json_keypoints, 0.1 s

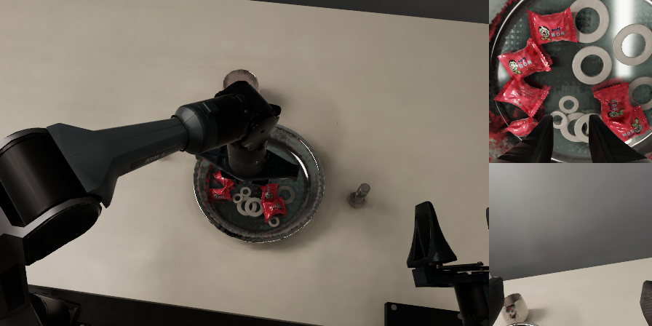R 180 -257 249, 98 20 4, 21 -93 -31, 100. L 273 14 56, 0 0 -100, -11 -99 0, 26. Camera -13 -19 741, 42 6 -91, 13 -99 0
{"right": {"points": [62.9, -281.3, 243.5, 168.0, -201.4, 267.0, 192.6, -312.7, 230.1]}, "left": {"points": [272.7, 14.2, 176.5, 270.7, -9.2, 56.6, 275.9, 36.4, 56.4]}}

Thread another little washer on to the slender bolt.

{"right": {"points": [62.9, -281.4, 243.7, 168.0, -201.5, 267.2, 192.6, -312.8, 230.2]}, "left": {"points": [274.3, 15.0, 155.8, 271.1, -7.1, 35.7, 276.4, 37.9, 35.8]}}
